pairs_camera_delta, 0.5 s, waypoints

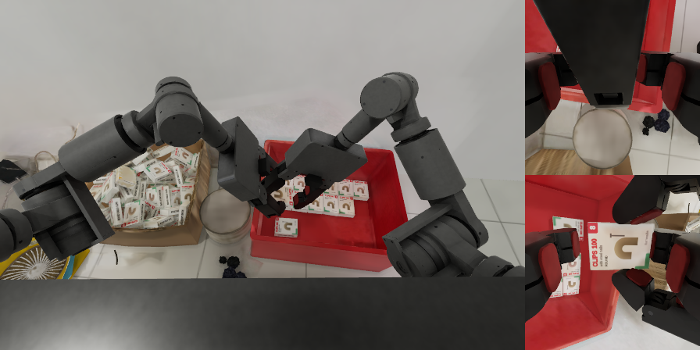R 56 76 794, -45 52 73, -89 -22 -39, 106. L 50 64 775, 45 45 77, -2 87 -49, 41. Base. Camera 968, -1 -56 -83

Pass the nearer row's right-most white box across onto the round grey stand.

R: position x=+8 y=-11 z=-16 rotation rx=+0.0 ry=+0.1 rz=+0.0 grip=-1 | L: grip=-10 | base forward=+0 left=+0 turn_left=+0.0
